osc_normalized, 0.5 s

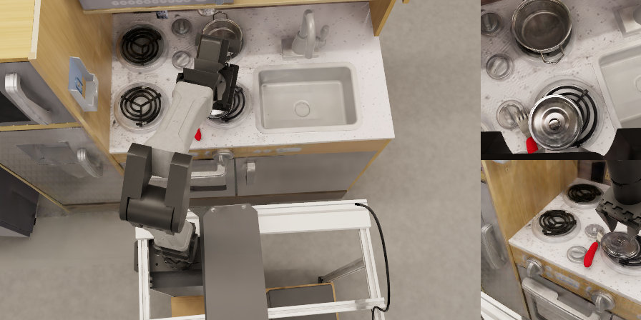R 330 -94 82, 46 -12 -88, -26 -96 -1, 40. Camera -141 -126 1128, 30 -2 -95, -6 -100 0

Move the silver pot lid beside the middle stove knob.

[0.000, -0.002, 0.002, 0.000, 0.000, 0.000, -0.12]
